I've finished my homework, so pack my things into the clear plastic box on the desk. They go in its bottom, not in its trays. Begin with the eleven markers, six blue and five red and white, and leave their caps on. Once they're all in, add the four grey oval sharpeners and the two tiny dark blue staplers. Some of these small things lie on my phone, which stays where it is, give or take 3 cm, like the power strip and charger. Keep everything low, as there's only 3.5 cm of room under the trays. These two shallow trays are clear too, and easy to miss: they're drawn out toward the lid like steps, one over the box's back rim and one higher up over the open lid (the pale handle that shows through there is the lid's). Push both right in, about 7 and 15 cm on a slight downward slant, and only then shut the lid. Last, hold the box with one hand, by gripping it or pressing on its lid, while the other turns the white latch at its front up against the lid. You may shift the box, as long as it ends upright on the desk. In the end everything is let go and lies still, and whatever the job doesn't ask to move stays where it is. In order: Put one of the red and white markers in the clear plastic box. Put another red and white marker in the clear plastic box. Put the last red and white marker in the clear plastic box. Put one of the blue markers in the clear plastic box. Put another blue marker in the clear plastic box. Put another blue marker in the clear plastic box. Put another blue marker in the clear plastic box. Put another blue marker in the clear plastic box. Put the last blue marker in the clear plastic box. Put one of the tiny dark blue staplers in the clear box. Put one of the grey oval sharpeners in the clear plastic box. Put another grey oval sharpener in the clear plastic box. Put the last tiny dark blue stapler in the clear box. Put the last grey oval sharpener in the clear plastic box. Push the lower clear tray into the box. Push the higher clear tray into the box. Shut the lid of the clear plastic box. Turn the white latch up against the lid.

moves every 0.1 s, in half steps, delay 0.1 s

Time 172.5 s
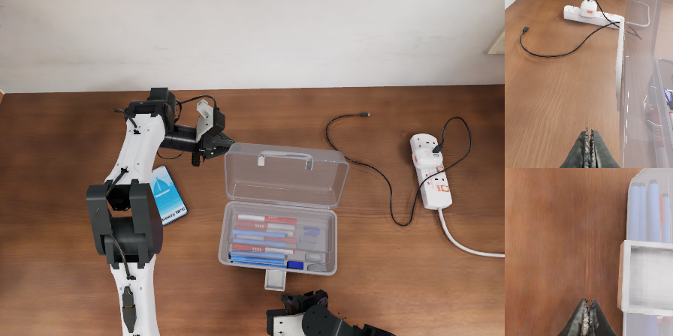C563 R512714277446567551496438578000 L487681353592538501506488401000

R495502514523472487500 L508458494520508505500
R498498506514482491500 L508466496518506503500
R498494504508490498500 L510470495514504501500
R498490506506496502500 L510472495512504499500
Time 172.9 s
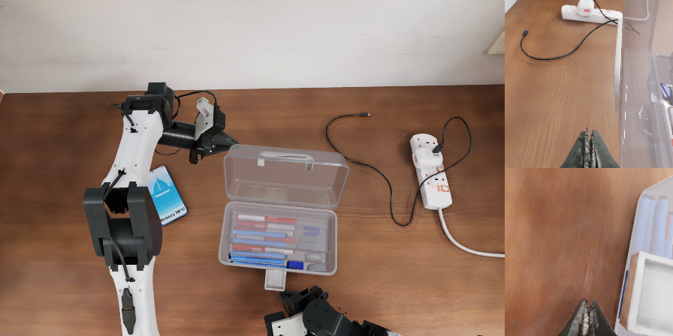C563 R511716278444566550482432571000 L487679353591541501504493400000

R500490506 L508472492510504499500
R500492506 L508474494510502499500
R498492506 L504480498506502500500
R498492506 L502492496
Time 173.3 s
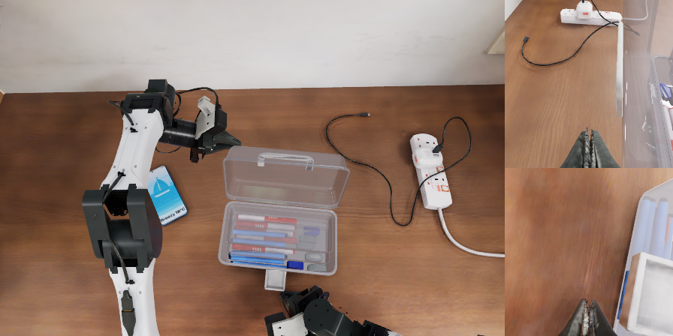C563 R511715279443566550481431569000 L488675352591541501502498400000

R500494502 L498506500
R498494502 L498508502
R498494500 L498508502
R498496500 L498508502
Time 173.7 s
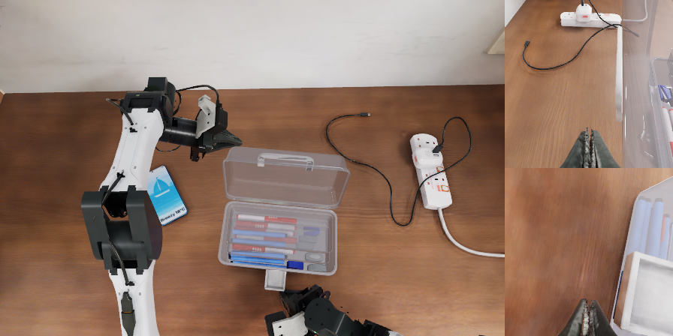C563 R511715279443565550481430569000 L488674352591541501502500400000

L498508502
L498508502
L498508502
L498508502
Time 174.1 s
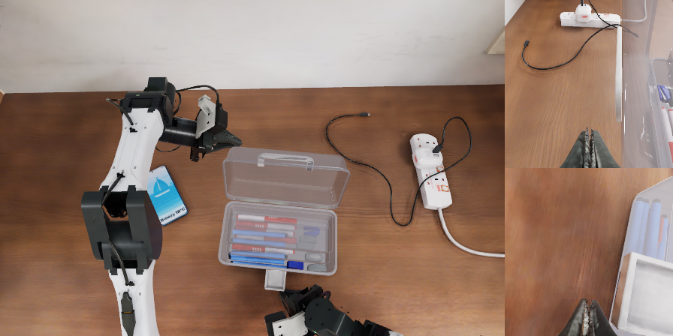C563 R511715279442564550481430569000 L488674352591541501502499400000

L498508502
L498508502
L498508502
L498508502
L498506502
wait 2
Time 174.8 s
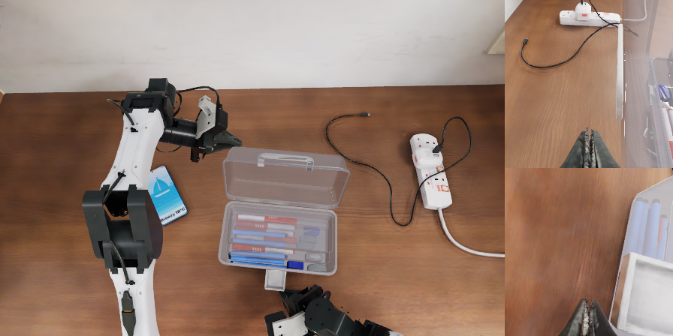C563 R511714279442564550481430569000 L488675352591541501502498400000

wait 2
R503492486506492496500 L503486476500504508500
R505486472514482491500 L506472452501508516500
R491460476531466486500 L502460426506508530500
R477444487543452478500 L503448404510508544500
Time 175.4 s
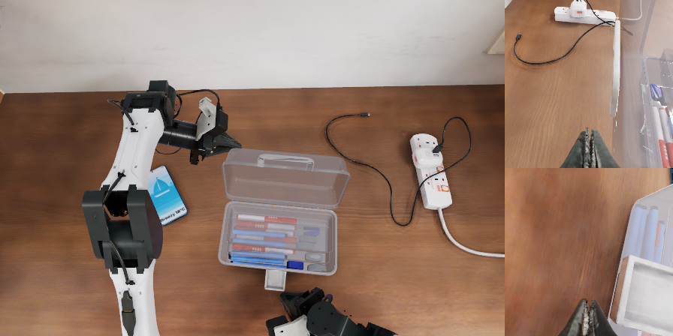C563 R511712277440564549477428566000 L488675349590543498501494400000

R476454503545454476525 L504446386513506553500
R469458516545456480525 L500458382511502560500
R469470518539460480539 L490490380504490568500
R473478517537462480524 L484518385500480572500
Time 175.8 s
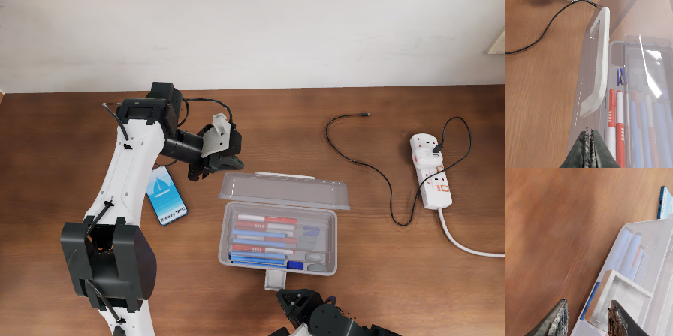C563 R510707276438562548457422545031 L491667331578563497497499400000

R473480517535464480531 L478540391492468573500
R475482517535464480520 L475550401490460573500
R475486515531468484525 L472560421490452569500
R477492511527472487517 L471564435491448567500
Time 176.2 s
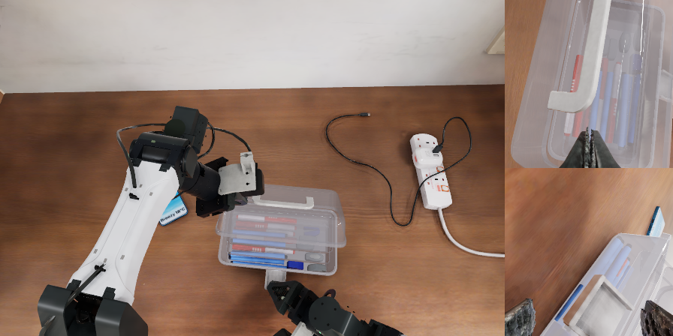C563 R508706278436561548444421525072 L493671313554584500506497400000

R480498509523474487508 L467560452491448559500
R482500509523478487500 L468556462493448550500
R484498509517484489500 L469550474496452544500
R486496507510488493500 L471544475500454540500
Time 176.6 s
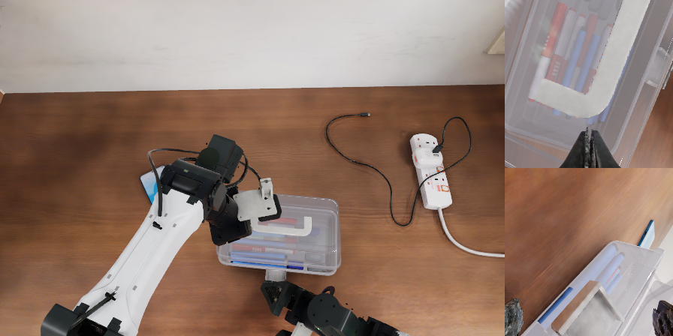C563 R506706279435559547438423511084 L493680304532595500523493403000

R486492507506492498500 L473526487503466528500
R486492507504494500500 L476512497507476520500
R488492507 L478502503509484512500
R488492507 L482500503509490510500
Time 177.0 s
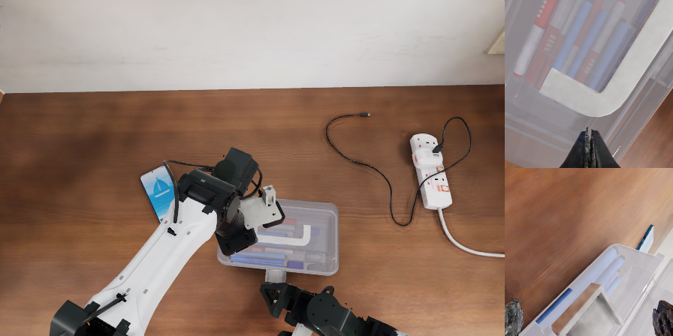C563 R506707279435560547435424506084 L492686302517598501539494408000

R488492507 L484500501508494508500
R492494504 L484500501508496508500
R496498502 L488498501506496506500
L492496500506498504500
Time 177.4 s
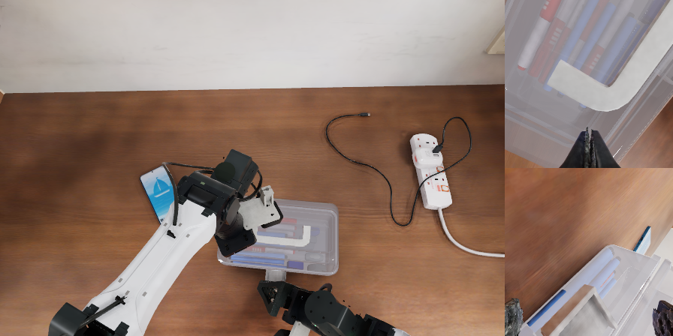C563 R505706279434559546435424505084 L490687302515599503541497409000

hold
hold
hold
hold
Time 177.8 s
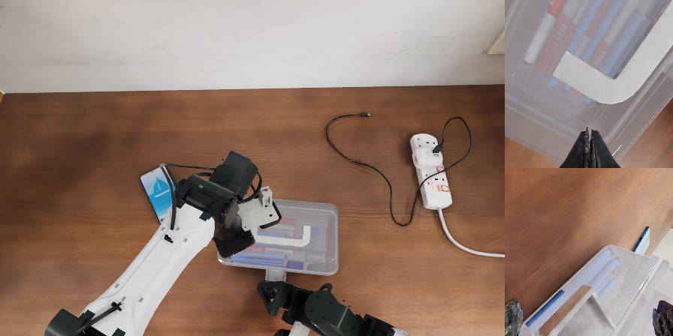C563 R505706279434559546435424504084 L489686302513599505542499409000

hold
hold
L502504500
L502504500
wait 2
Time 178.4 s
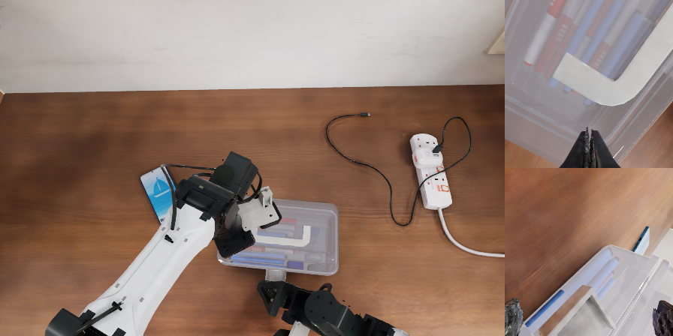C563 R505706279434559546435424504084 L489686302513599506542499409000

L504512500
L504516500
L502514498
L502512498
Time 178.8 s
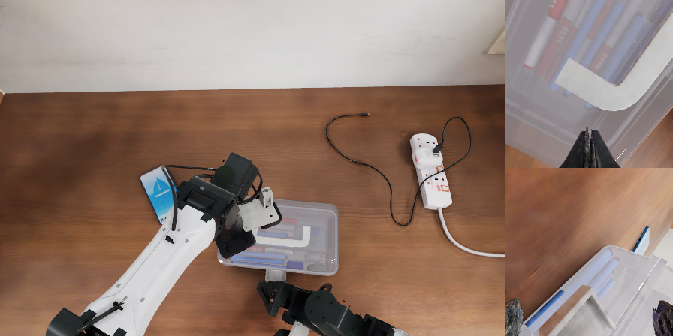C563 R505706279434559546435424504084 L490687302514599506542500409000

L502514498
L502514498
L502516498
L502518498
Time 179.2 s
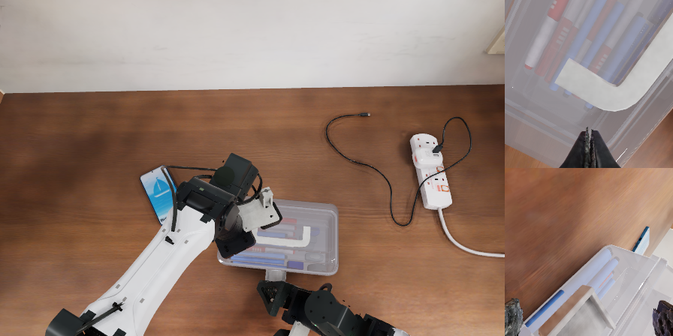C563 R505706279434559546435424504084 L490687302514599507542500409000

L502518498
L502520498
L502520498
L502522498494500500500
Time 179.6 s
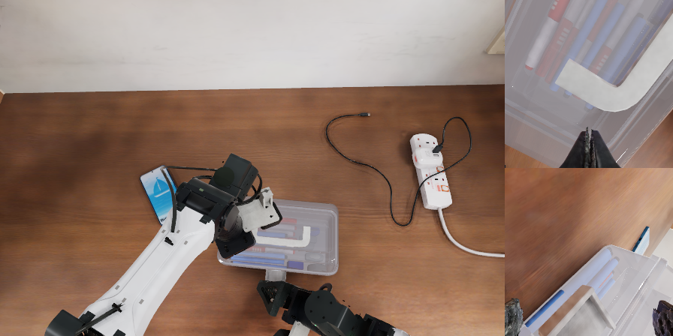C563 R505706279434559546435424504084 L490687302514599507542501409000

L502522498494500500500
L502522498494500502500
R501498518 L502522498494500502500
R500498534 L502524498494500502500
R493486528 L502524498494500502500
R488474509502494500500 L502524496492500502500
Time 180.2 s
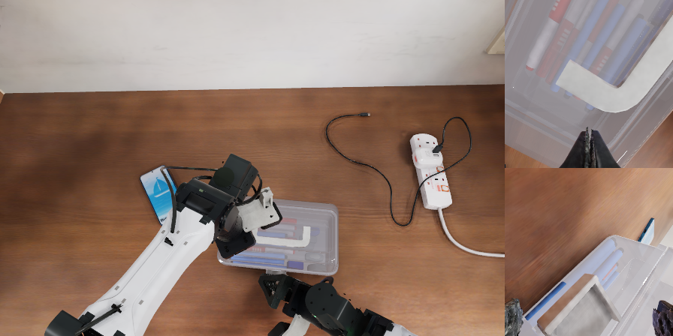C563 R505706284435559548436424507084 L490687302514599508542501409000

R487462491504496498500 L502524496492500502500
R487448487508500502500 L502526496492500502500
R484432491512510503500 L502526496492500502500
R486426497512518505500 L502526496492500502500
